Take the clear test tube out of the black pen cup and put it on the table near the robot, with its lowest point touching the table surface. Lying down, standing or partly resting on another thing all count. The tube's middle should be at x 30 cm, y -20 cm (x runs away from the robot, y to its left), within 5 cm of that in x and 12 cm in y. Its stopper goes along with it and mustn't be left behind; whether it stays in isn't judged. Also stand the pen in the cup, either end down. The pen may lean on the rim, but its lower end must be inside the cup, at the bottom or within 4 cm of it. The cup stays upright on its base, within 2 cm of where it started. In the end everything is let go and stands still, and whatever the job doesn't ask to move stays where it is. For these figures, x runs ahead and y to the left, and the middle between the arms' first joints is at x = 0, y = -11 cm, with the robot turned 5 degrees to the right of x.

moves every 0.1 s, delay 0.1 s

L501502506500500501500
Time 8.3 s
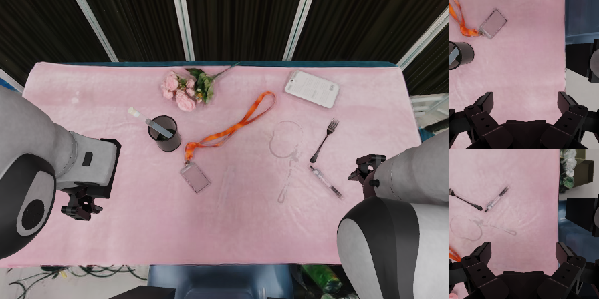C570 R565639270501600504493504400085e556559149 L437642278500600499493499400085e431558160

L502503511500501502500
L505508526501502505500
L508511537501502507500
L511515550501502509491
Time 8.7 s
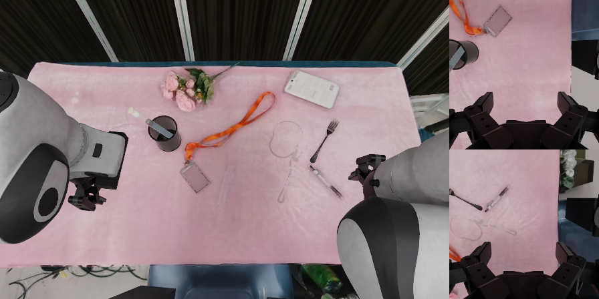C570 R565639270501600504493504400085e556559149 L439645285495600501491500400085e433555168

L511517557501503510491
L510516562501503510490
L510517560501503510500
L509517558502503510493
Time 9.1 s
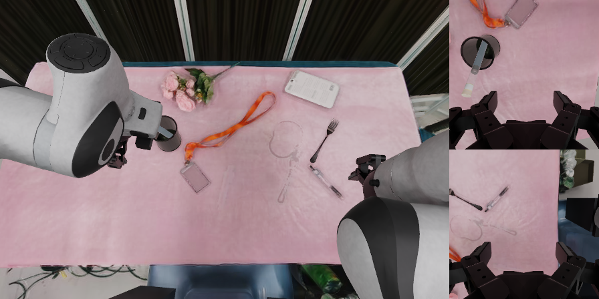C570 R565639270501600504493504400085e556559149 L443652308481598503486500401073e436550194

L508519555502503510500
L503523548501502509500
L499526543501502508500
L496525531501501505500
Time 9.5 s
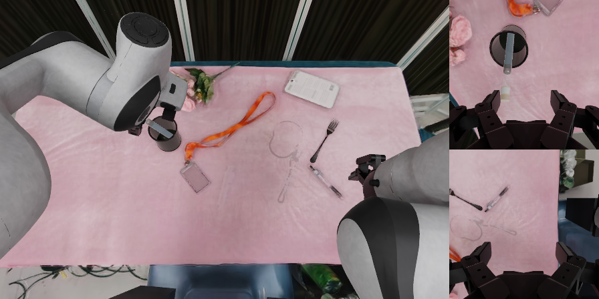C570 R565639270501600504493504400085e556559149 L446661329469595506481500402068e438553218

L495522523501501503500
L495514514
L496510510
L499504504
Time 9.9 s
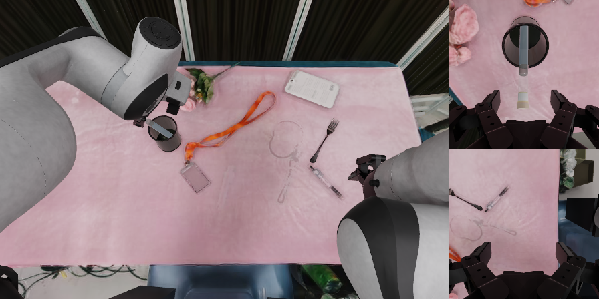C570 R565639270501600504493504400085e556559149 L444670338465593507480500402068e438558230

hold
hold
hold
L499505500500500501495
L498510500500501501495
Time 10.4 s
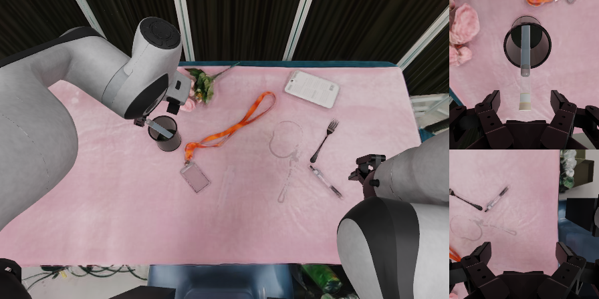C570 R565639270501600504493504400085e556559149 L444670338465593507480500402068e438558231

L495523501500501500484
L492531502500501500488
L490531503500501500479
L492526503500500500488
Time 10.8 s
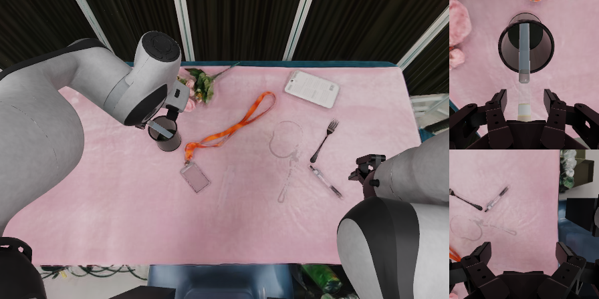C570 R565639270501600504493504400085e556559149 L442680338464593507479499402049e438560235

L495514502501500500488
L497507501
L499502501500500500462
L499501500500500500464
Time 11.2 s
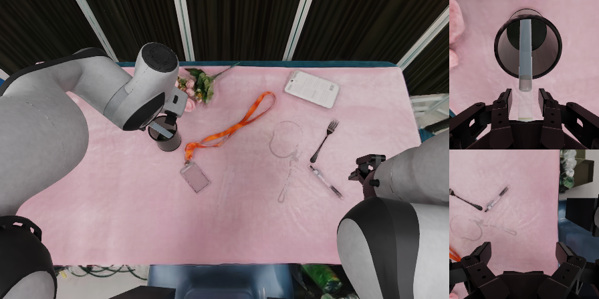C570 R565639270501600504493504400085e556559149 L440686339464593508479500402034e438562238

L499501500500500500468
L500501500500500500478
L500501500500500500482
L500501500500500500482
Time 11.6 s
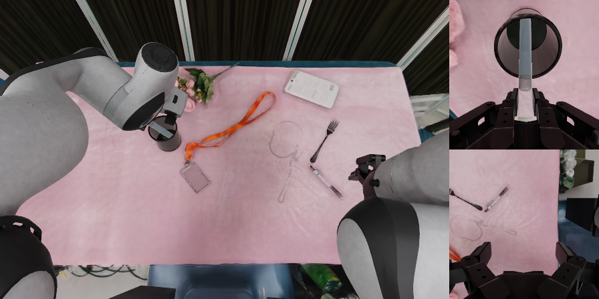C570 R565639270501600504493504400085e556559149 L440685339464593508479500402019e437562238

L498497500500500500482
L497493501
L493479501
L490468501
L489454501499501499490
L489449500498501498490
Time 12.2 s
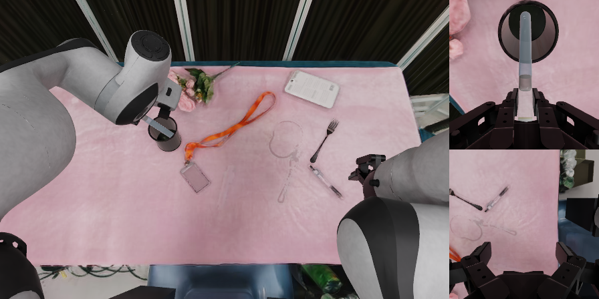C570 R565639270501600504493504400085e556559149 L436676340464593508478500402019e437559233

L500455493495505495490
L511465486492510492490
L531482475489515488490
L541490469486519485490
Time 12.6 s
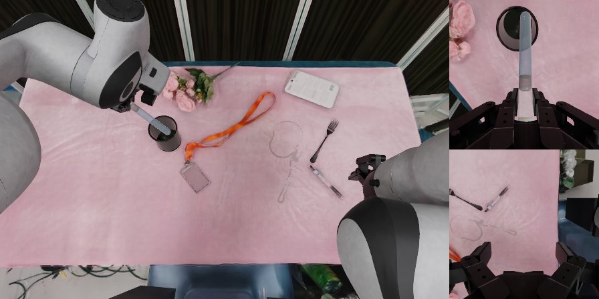C570 R565639270501600504493504400085e556559149 L438658336473596504467495406019e436555224

L549497463485521483490
L550499463484521482490
L548507464485519484490
L547514466487518485490
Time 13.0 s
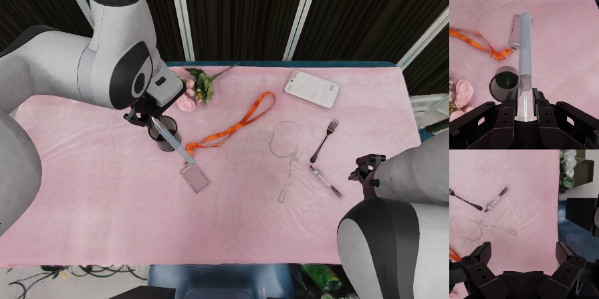C570 R565639270501600504493504400085e556559149 L456657323492599490441487420019e438553219

L544526470490515488490
L542534470491512489490
L541540472492511491490
L541542473492511491490
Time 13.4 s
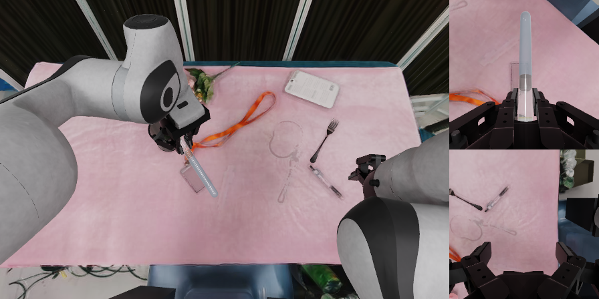C570 R565639270501600504493504400085e556559149 L474666309506596473422487438019e440554222

L540542473493511491490
L540541473493510491490
L539540473493510491490
L540540473493510491490
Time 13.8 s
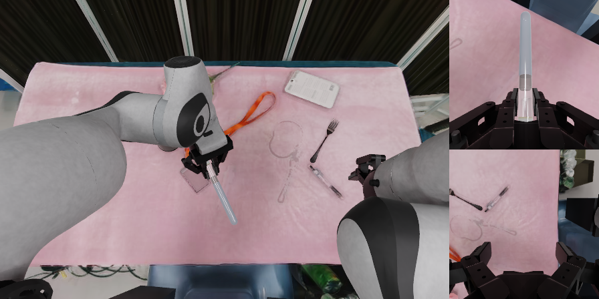C570 R565639270501600504493504400085e556559149 L493686295513590459411493455019e443560233

L538541475493509492490
L536541477494508493490
L530537483496505495490
L524533486498503497490
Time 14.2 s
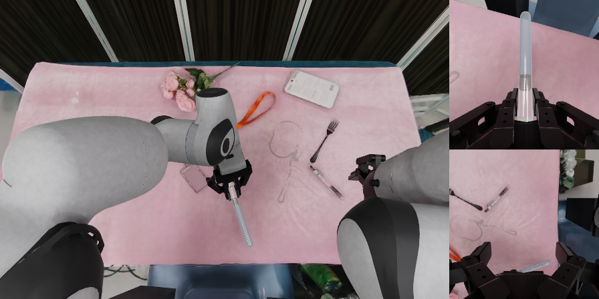C570 R565639270501600504493504400085e556559149 L508704284516584449405498468019e448568244

L514524491
L510519495
L504510499
L501505500
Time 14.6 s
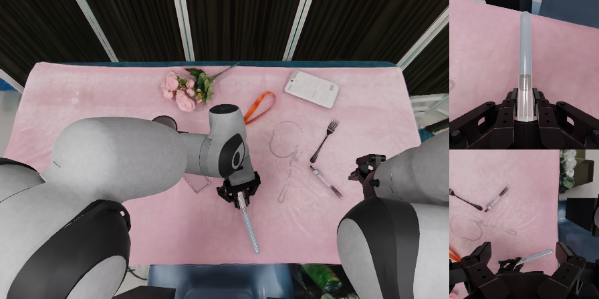C570 R565639270501600504493504400085e556559149 L514714280517584448405500470019e451574250

L500501501500500500524
L501500501500500500524
L501500500500500500523
L500501500499500500514
